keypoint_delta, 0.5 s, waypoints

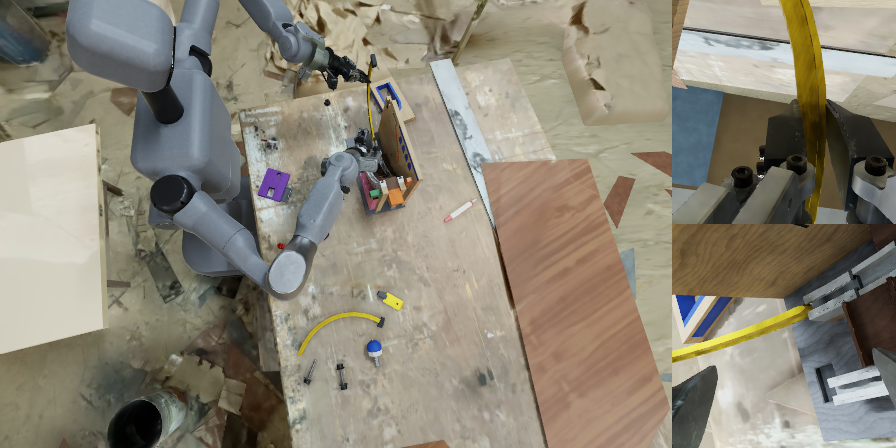R 122 986 585, 34 64 69, 1 73 -69, 80. L 120 877 768, 80 59 10, -22 14 97, 13. Camera 1088, 1 96 26, 100 -1 0

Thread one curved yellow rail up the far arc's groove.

R500500500500496503500503497 L500511502504497482498499508
